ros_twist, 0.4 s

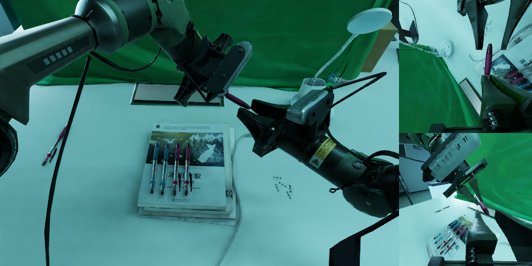R 355 -51 211, 72 70 -3, 69 -72 -7, 35. L 403 5 217, 29 -50 -81, -61 56 -56, 8. Camera 5 53 518, 68 -2 -73, 2 -100 4

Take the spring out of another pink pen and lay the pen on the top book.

right_twist: {linear: {x: -0.021, y: -0.024, z: -0.001}, angular: {x: 0.00, y: 0.01, z: 0.00}}
right_gripper: {position: 0.036}
left_twist: {linear: {x: -0.008, y: 0.023, z: -0.035}, angular: {x: -0.10, y: 0.25, z: 0.67}}
left_gripper: {position: 0.000}
